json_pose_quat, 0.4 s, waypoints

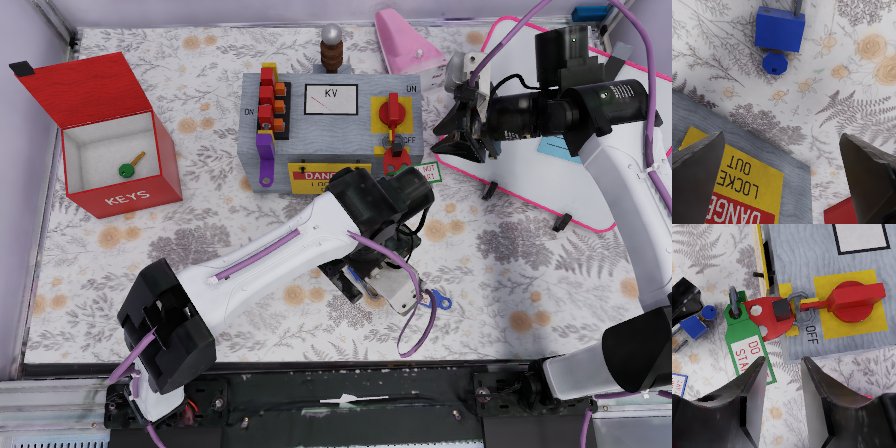R 357 -133 251, 18 85 -50, 98 -18 5, 26. L 236 -6 123, -4 -8 -100, -66 75 -4, 80. Camera 22 27 893, 31 -1 -95, -3 -100 0
{"right": {"position": [0.357, -0.133, 0.251], "rotation": [0.304, -0.658, -0.563, -0.396], "gripper": 0.026}, "left": {"position": [0.236, -0.006, 0.123], "rotation": [0.033, 0.350, -0.936, 0.031], "gripper": 0.080}}

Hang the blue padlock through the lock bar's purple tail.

{"left": {"position": [0.225, -0.024, 0.077], "rotation": [0.005, 0.284, -0.959, 0.001]}}
